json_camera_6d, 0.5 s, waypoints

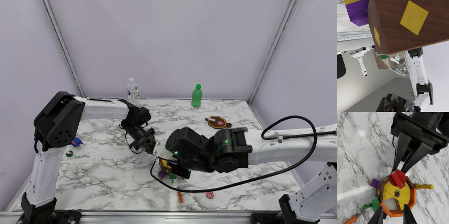R 5 154 545, -48 21 85, 29 -88 38, 20. L -39 162 624, 72 64 -27, 69 -63 36, 13. Camera 659, 1 -77 -64
{"right": {"position": [0.005, 0.154, 0.545], "rotation": [-0.827, -0.434, -0.358, 0.294, -0.876, 0.382], "gripper": 0.020}, "left": {"position": [-0.039, 0.162, 0.624], "rotation": [-0.066, 0.445, 0.893, 0.691, -0.626, 0.363], "gripper": 0.013}}

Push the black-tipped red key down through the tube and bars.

{"right": {"position": [0.004, 0.145, 0.540], "rotation": [-0.809, -0.459, -0.367, 0.326, -0.870, 0.370], "gripper": 0.020}, "left": {"position": [-0.039, 0.162, 0.624], "rotation": [-0.067, 0.445, 0.893, 0.691, -0.626, 0.363], "gripper": 0.000}}
